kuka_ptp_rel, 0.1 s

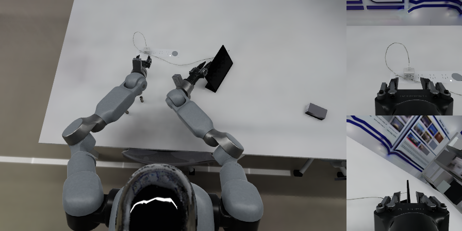R joints -26 87 -28 53 30 -28 70, 738 -181 135, 82 -56 -13, -37 -69 62, 36. L joints 21 -64 29 -60 -68 16 -31, 796 170 85, 86 0 -50, 0 -100 0, 52. Camera 15 -22 1240, 35 1 -94, 5 -100 1

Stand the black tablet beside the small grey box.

R: PTP_REL {A1 0.03, A2 0.33, A3 0.74, A4 -0.62, A5 0.69, A6 -0.47, A7 0.27}
R: GRIP(34.0)
L: GRIP(52.3)
